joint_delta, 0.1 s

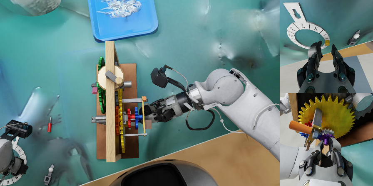R joints -75 -62 61 -79 3 -41 64, 302 -24 126, -6 98 -20, 53 -13 -84, 18. L joints 33 -29 -2 -91 21 1 -70, 275 382 38, -20 14 -97, -56 -83 0, 28. Camera 233 5 946, 17 -5 -98, -30 -96 0

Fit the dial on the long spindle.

R500500500500500500500496 L505493503510503498507501
